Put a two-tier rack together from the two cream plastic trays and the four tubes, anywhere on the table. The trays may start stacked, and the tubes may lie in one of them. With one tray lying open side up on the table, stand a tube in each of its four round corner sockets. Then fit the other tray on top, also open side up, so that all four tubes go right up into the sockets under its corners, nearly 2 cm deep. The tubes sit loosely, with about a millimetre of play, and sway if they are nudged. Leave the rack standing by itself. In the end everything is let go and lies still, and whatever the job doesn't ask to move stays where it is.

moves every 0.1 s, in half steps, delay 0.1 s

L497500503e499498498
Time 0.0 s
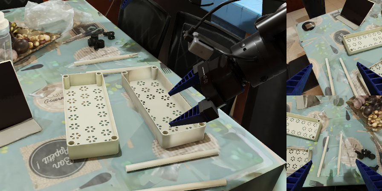C534 R476611553450582472452501588104e557581601 L515613403419558504504498600103e625599417

L486502515502502499500e492496492
L474506529504504499500e484492482
L463512542507506498500e477486476
L458520553508508494500e471482468
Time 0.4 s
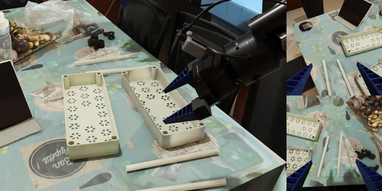C534 R476611553450582472452501588104e557581601 L511614407419558507505495600103e624598414

L455526559508508492500e466476463
L458538562507506489500e464470460
L467550558505504487500e463466458
L477560550504504484500e463462458
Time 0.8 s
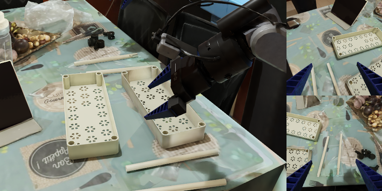C534 R476611553450582472452501588104e557581601 L503620418423563514508488599103e617593407

L487568534500500482500e463456458
L496576516499496479500e463452460
L507580496497494481500e466450461
L517582471492490482500e474448465
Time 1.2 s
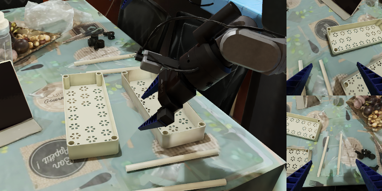C534 R476611553450582472452501588104e557581601 L500634424432572513504486599103e610584398

L526578453490488481500e477448468
L530570437490486483500e481448470
L534560422489484485500e486450474
L535550416489484487500e489454479
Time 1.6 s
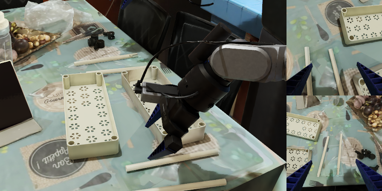C534 R476611553450582472452501588104e557581601 L506649414440580503493491599103e606574392

L532538419488484491500e492460482
L528526429489486493500e495468486
L524518446493490494500e498476491
L513508466497494497500e499486494
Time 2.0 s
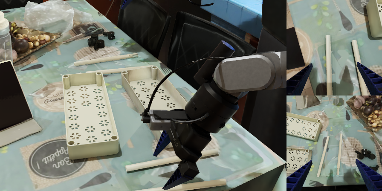C534 R476611553450582472452501588104e557581601 L512656399446584491481499598103e604566388

L505502487e500494498
hold
hold
hold
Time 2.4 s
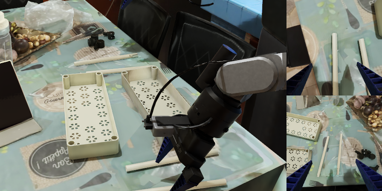C534 R476611553450582472452501588104e557581601 L513657396447584489480500598103e604565388

hold
R497504495e498498500
R492514484498500500500e492496498
R483528467497498497500e486492497
R478544457495498495500e479486495
R477558453496500493500e475484494
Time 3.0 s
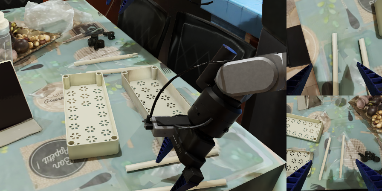C534 R474615549451582469452504587104e555579600 L513657396447584489480500598103e604565388

R476574455498502493500e473480493
R476584463499504494500e473478493
R478592480501506494500e473476493
R476594498503508495500e475476494
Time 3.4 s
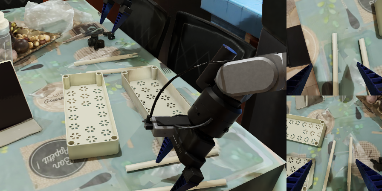C534 R469630540454583468454508588104e550576599 L513657396447584489480500598103e604565388

R477594519505508497500e475476494
R476586537508510500500e478476497
R477578552510512500500e480476497
R476562556510510502500e484478498
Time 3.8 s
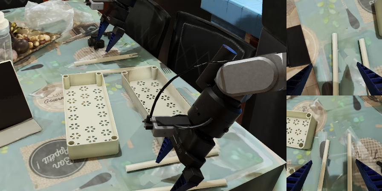C534 R464648543453584474460506591104e546571598 L513657396447584489480500598103e604565388

R479546559509508504500e487482501
R484532548507506504500e493486502
R490518531e496492501
R495506513e498496501
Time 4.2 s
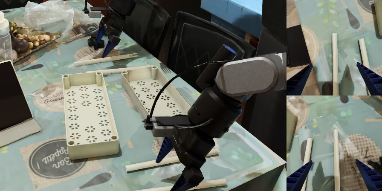C534 R460656553450584481465500594104e543568598 L513657396447584489480500598103e604565388

R497500505
hold
hold
hold
R500508502500500500460 L500508500500500500460
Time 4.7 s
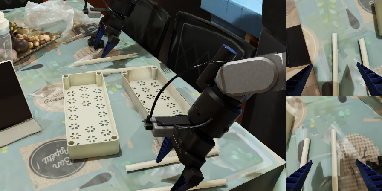C534 R459657554449584481465500594104e543568598 L513657396447584489480500598103e604565388

R498516501500500500460 L500516502500500500460
R499530498500500500460 L501532502500502500460
R499540496500500500461 L503544503500502500461
R500540500500498500474 L508546500499500498473
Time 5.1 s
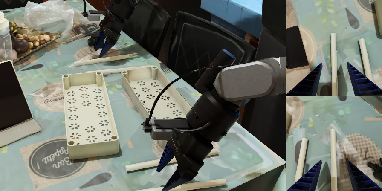C534 R459661554449584481465500594052e543569596 L512660396446583490481500598051e604567389

R501538502500500500489 L506538499500500498489
R501526502 L502526499
R504516499 L505518497
R502508500500500500467 L504510501498500500468
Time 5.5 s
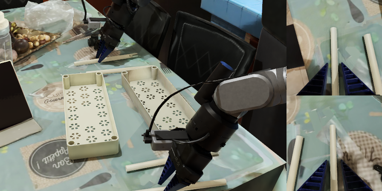C534 R458666554449584481465500594033e543573593 L513666396446584490481500598032e603570391

R502506499500498500467 L504506501498500500468
R502504499500498500482 L502504500500500498482
R502502499500500498487 L501502502500500498486
R502502499500500498487 L502502500500500500486
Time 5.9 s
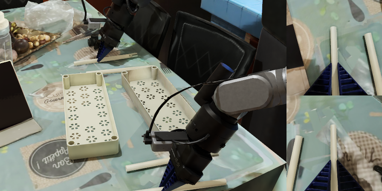C534 R458667554448583480464500593015e543573593 L513667396446584489481500598014e603571391

R504504499500500500487 L502502500500500500486
R504504499
R504502499
R502502500
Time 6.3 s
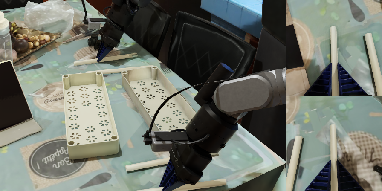C534 R458667554448583481464500593015e543573593 L513667396446584489481500598014e603571391

hold
hold
hold
R502492500 L502492500
R502484500 L502480500
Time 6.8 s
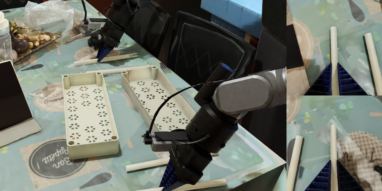C534 R458667554449583480464500593015e543572593 L513667396446584489481500598014e603571391

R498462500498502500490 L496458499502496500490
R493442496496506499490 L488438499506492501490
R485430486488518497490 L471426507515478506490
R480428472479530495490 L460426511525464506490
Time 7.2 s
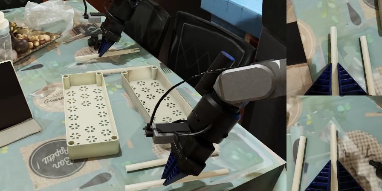C534 R460660554450585481469503595009e543569596 L513659397448585490475496597014e603567389

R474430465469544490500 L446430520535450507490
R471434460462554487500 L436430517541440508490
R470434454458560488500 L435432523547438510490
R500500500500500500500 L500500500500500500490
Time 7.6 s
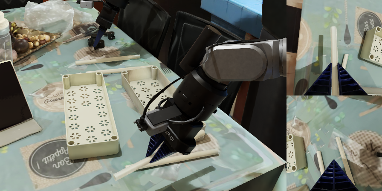C534 R456648547451585479505527596000e541567595 L504647402448585494441470575014e600566389

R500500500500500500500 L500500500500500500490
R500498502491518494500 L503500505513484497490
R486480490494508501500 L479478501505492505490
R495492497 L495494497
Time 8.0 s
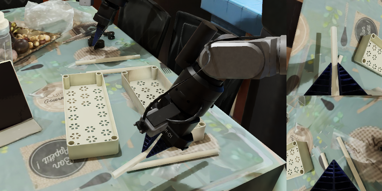C534 R456647547452585479511530595000e541567595 L503646403448586495437466570014e599566390

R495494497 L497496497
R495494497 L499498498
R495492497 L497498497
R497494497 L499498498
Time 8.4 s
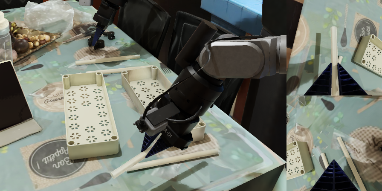C534 R456647547452585479511530595000e540567595 L503645403448585495437466570014e599566390

R496496499
hold
hold
hold
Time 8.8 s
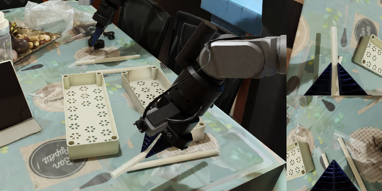C534 R455647546451585479511530595000e540567595 L503645402448585495437466570014e599566390

hold
R503506505503494503532 L491490504506492501490
R506510508509488504532 L484484506512484501490
R512524517519476507523 L470468513524468504490
R517532523526466511505 L459454517534454504490
R520538528530464512500 L448442520542444506490
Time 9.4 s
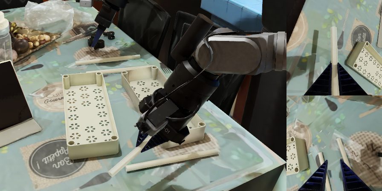C534 R456649548450584480497521598032e541567595 L499641404448585496427457553014e597567391

R520538526530464512500 L441438521544440507490
R516530518523472508500 L438444524546438507490
R513522514514482503500 L438450524546438507490
R506510508505492503500 L440464524544438507490
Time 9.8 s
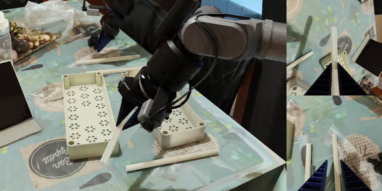C534 R459655552447584484474502597032e543568597 L487630409445583500417445500014e591569395

R505506505 L438474524544438507490
R503504503 L439484528546440507490
R503502503 L438488526546438507490
R503502503 L438490528546438507490
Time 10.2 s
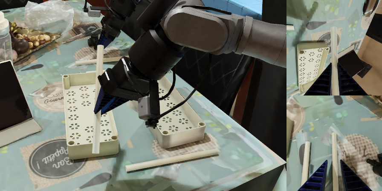C534 R459656553447583484472500596032e543568598 L475625414441581500432450445014e583573402

L437488530546438507490
L439488528546438507490
L439488528546440507490
L442496525542444506490
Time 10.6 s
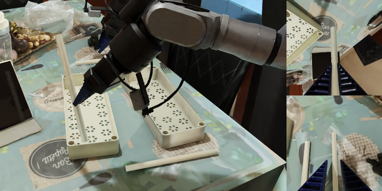C534 R459656553447583484472500596032e543568598 L462623419437578498470473408014e574577413

L445500522538450505490
L457510514526464502490
L466516506518476502490
L479518503510486500490
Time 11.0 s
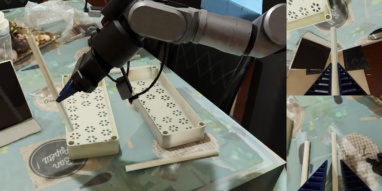C534 R460656553447583484472500596032e543568598 L452624423435576496501496400014e566576423

L487514501506492499490
L494506501
hold
hold
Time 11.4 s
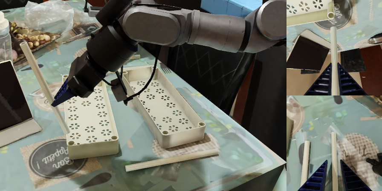C534 R460656553447583484472500596032e543568598 L450626423435576495507500400014e564575426

hold
R500508500 L503508503
R500518500 L505518505500502500490
R504534501502500499500 L511534507
R506544501503498497500 L515540508499502498490
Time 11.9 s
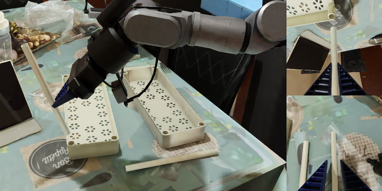C534 R459658554447583485472500596032e543569597 L450628423435576496506500400014e565576426

R504544501 L513540507
R501538502 L507530506
R502526500 L501524502
R502516500 L496520499
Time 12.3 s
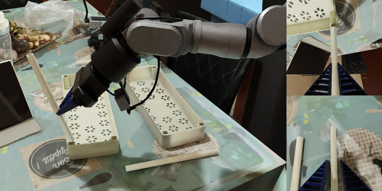C534 R460666554448584485472500596032e543572594 L452635424435576496506499400014e566578427

R500506498500500500469 L490512500
R500502498500500500469 L487506501
R500502498500500500482 L496504501499500506490
R501502496500500500487 L504502501499500514490
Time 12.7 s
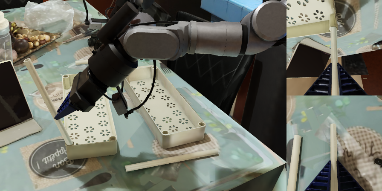C534 R460667554448584485472499596015e543573593 L450637424435576495506499400014e565578429

R501502496500500500487 L516506502499502522490
R500500498500500498487 L523504499498502526490
L527508500498500524490
L524506502500500525490
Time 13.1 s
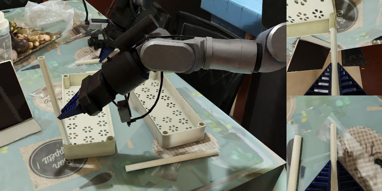C534 R460667554448584485472499596015e543573593 L453637424424564495506498400014e574587427

L520512503500500518490
L518518502499500512490
L510520502501500506490e517510498
L508526502
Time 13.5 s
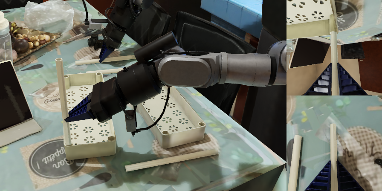C534 R460667554448584485472499596015e543573593 L456639425416554494506499400014e582594427

L504524501
L504520499
L502514500
L504510501
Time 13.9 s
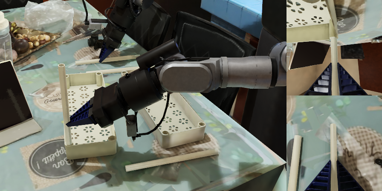C534 R460667554448584485472499596015e543573593 L456642424416553494506499400014e583594427

L504510501
L504510501
L506510501
L506510501
L506510501
L504508501
R500490500 L504508501500500500531
R500480500 L504508501500500500531
R496456499496504501490 L502502500500500500524
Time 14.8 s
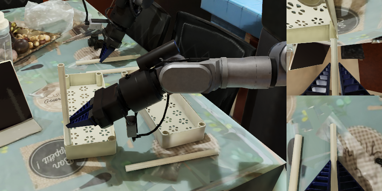C534 R461667554449585485471499596015e543573593 L457643425416554494506499400030e583594427

R493438496494508501490 L496486499500500502505
R485430484484522496490 L502480500
R481428470475536494490 L509480498
R472428462463550491490 L525476498498502501500
